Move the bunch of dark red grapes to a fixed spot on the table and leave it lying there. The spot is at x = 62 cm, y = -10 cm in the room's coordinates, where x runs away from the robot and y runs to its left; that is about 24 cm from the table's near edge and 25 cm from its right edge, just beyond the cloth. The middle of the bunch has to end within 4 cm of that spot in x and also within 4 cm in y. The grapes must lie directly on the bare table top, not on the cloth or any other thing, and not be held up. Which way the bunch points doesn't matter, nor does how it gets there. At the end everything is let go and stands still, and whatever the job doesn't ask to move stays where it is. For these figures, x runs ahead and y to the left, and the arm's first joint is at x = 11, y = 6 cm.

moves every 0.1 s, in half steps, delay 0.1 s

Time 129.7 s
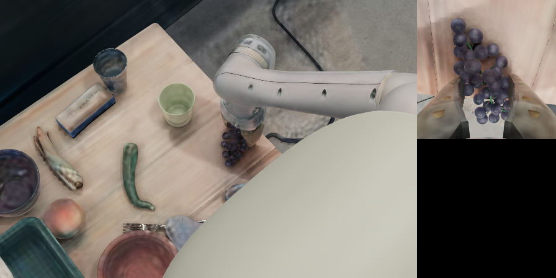C566 R518815391500600500571500430068e575690340

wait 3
R500488500
R500478500
R495454496
R491440492
R486448491
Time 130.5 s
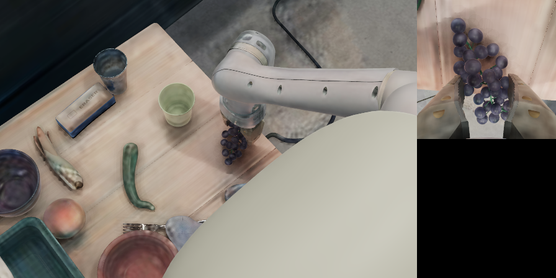C566 R517808390501600500571499430068e575687339

R485466490
R491484492
R495492496
R498498499
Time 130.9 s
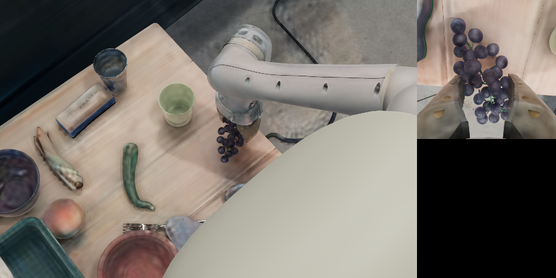C566 R516805389501600500571500430068e575684337

R498498499
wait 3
R490498487500494500490
R479498475500486500490
R457496451500460500490
R441496433500438500490
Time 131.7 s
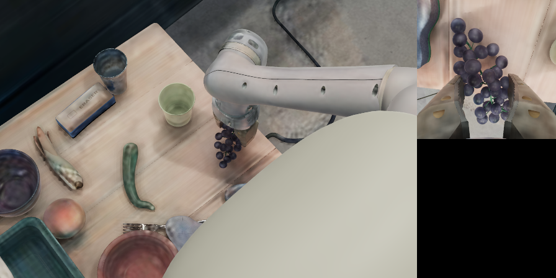C566 R512804384501600500580499440068e574682337

R431496424500424503490
R428496427500414503490
R416498435500414500490
R402500442500414500490
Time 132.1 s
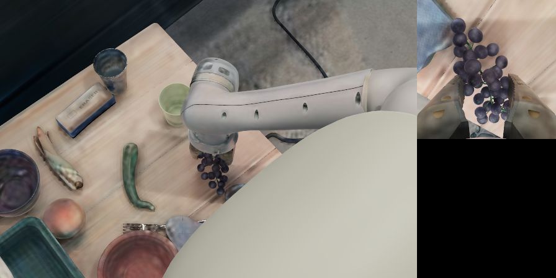C566 R498804370500600500600500495068e568681338

R406520453500438500490
R417540465500464500490
R450550476500482500490
R478546489500494500490
